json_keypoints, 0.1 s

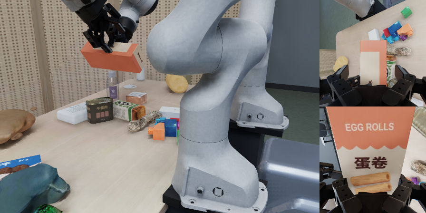R 425 1 264, -24 77 -59, -1 -61 -79, 76. L 381 53 319, -28 -59 -76, 2 79 -62, 85. Camera -192 812 424, 45 -83 -33, -88 -48 0
{"right": {"points": [453.6, -92.1, 334.7, 425.3, 29.7, 302.2, 424.0, -28.5, 226.2]}, "left": {"points": [414.2, 123.9, 410.4, 381.9, 94.4, 286.9, 380.2, 11.9, 351.7]}}

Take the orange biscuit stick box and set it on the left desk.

{"right": {"points": [453.7, -92.1, 334.9, 425.5, 29.6, 302.3, 424.2, -28.5, 226.4]}, "left": {"points": [415.5, 123.0, 410.3, 383.0, 93.5, 286.8, 381.2, 11.0, 351.6]}}
